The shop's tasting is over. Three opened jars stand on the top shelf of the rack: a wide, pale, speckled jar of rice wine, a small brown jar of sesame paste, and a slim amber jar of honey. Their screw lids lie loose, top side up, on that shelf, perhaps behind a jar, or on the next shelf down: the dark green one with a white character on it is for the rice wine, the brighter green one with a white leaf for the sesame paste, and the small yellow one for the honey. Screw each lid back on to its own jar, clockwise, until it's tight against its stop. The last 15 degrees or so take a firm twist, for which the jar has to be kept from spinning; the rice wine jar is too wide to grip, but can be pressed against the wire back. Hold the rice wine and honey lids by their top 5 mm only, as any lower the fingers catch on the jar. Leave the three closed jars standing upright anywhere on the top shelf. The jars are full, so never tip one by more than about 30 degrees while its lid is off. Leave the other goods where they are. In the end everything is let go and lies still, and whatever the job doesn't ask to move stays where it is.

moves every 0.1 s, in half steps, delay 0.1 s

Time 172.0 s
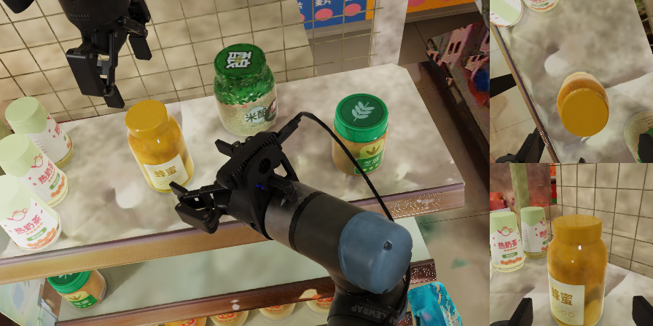C553 R467635355428525565567500574088 L453608368500600500527500596088

hold
hold
hold
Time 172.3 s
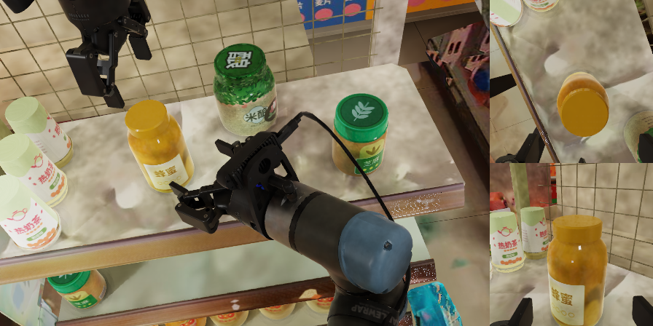C553 R467635355428525565567500574088 L453608368500600500527500596088

done
